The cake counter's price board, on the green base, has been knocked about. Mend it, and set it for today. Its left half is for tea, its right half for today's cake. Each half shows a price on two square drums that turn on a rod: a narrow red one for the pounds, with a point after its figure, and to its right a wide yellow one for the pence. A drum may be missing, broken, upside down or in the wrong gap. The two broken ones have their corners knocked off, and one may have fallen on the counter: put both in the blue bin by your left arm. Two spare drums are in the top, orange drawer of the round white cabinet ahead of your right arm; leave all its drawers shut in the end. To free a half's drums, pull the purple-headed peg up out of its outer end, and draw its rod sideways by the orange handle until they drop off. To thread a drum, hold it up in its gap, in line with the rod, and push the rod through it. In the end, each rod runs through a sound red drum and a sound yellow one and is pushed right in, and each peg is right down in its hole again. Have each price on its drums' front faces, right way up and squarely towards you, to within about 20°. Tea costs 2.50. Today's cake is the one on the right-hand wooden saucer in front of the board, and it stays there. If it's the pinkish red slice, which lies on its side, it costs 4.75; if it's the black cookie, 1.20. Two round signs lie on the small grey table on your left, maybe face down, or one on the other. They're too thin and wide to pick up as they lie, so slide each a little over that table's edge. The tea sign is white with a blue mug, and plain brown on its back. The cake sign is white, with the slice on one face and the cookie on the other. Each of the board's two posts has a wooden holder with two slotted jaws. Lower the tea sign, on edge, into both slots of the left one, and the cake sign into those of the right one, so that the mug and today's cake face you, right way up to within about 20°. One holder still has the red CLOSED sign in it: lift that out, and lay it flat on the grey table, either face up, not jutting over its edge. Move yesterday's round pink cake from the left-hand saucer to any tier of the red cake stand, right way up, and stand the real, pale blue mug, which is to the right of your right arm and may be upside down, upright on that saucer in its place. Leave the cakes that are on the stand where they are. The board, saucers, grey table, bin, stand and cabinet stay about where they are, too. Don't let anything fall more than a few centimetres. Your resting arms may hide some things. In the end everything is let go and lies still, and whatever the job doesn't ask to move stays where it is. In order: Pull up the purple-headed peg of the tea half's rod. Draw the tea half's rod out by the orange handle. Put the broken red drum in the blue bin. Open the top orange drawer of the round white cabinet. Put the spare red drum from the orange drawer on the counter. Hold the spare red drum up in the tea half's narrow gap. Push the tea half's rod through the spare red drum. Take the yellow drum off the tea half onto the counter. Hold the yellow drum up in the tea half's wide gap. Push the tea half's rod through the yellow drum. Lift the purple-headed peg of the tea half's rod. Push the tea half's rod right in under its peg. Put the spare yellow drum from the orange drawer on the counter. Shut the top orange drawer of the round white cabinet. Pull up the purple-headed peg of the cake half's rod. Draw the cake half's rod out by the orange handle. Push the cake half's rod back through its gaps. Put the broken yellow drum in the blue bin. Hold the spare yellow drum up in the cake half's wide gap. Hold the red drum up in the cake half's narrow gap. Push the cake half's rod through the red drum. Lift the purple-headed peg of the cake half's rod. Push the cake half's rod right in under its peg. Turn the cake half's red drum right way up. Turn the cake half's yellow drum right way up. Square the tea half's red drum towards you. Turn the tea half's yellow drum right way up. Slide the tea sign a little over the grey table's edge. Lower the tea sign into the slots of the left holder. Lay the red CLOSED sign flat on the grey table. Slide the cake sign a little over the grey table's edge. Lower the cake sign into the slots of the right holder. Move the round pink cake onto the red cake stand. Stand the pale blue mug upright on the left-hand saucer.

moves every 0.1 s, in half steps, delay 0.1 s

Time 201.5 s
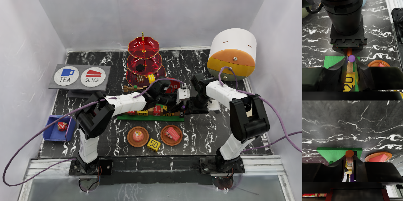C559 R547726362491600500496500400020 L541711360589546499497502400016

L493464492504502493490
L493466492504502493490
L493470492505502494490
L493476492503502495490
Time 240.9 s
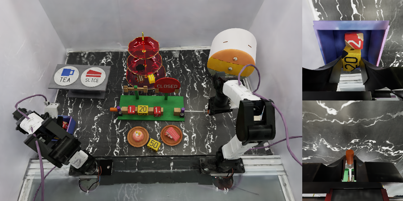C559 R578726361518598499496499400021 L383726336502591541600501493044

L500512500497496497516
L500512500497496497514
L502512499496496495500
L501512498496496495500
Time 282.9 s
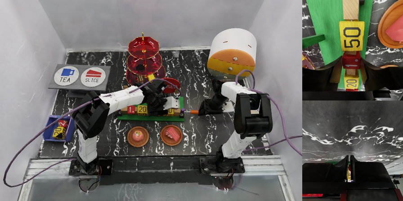C559 R566733361488599495497495400006 L508726363541591509497511401042

R508502498
hold
hold
hold
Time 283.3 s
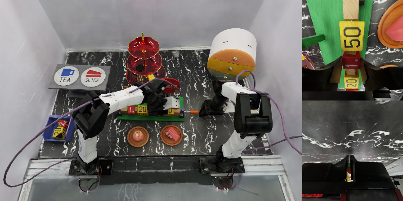C559 R567733360490599495497494400006 L508726363541591509497511401042

hold
hold
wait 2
R499498502
R499498504
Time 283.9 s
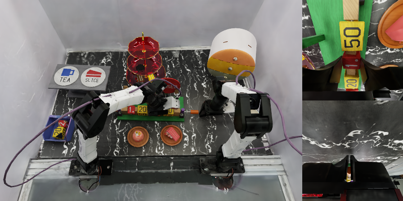C559 R567733360490599494497494400006 L508726363541591509497511401042

R499498504
R499498504
R499498504
R499498504
R499498504
R499498504
hold
R495496504502500499500
R488494503
R487494504504500499500
R484490503
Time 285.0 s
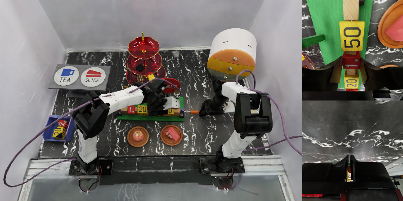C559 R567733361490599495497494400006 L508726363541591509497511401042

R482488501506500500500
R482488503
R484484503508500500500
R483478505510500499500
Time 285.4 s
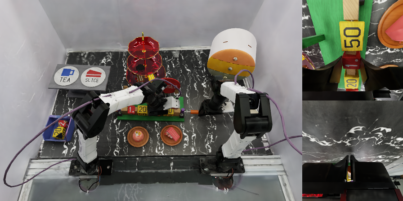C559 R566733361490599494497494400006 L508726363541591509497511401042

R485476504511500501500
R485474504513500500500
R484474503513500500500
R484476501511500501500
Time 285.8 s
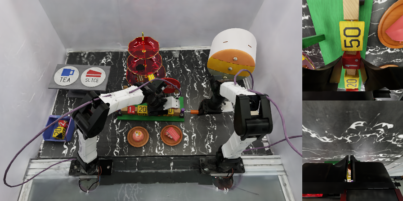C559 R564731361490599498496497400006 L508726363541591509497511401042

R483476499511500501500
R483478499511500501500
R484480496509500502500
R482480497511500501500
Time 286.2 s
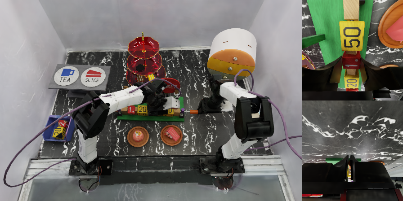C559 R563728362490600501496501400006 L508726364541591509497511401042

R482480497511500501500
R484482494509500502500
R486486494506498500500
R490492493
